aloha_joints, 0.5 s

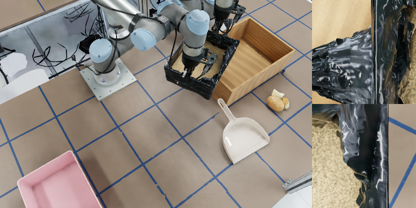R joints 101 -94 102 -98 -91 -14, 426 -156 273, 0 0 -100, 42 -91 0, 7. L joints -109 -71 -114 -85 90 -45, 292 131 274, 1 0 -100, 42 -91 0, 6. Camera 872 -635 1098, -43 30 -85, 57 82 0
[-1.909, -1.237, -1.991, -1.477, 1.565, -0.781, 0.07, 1.771, -1.649, 1.784, -1.711, -1.583, -0.238, 0.08]

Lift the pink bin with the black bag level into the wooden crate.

[-1.784, -1.193, -2.020, -1.494, 1.565, -0.581, 0.00, 1.846, -1.627, 1.769, -1.714, -1.583, -0.093, 0.00]
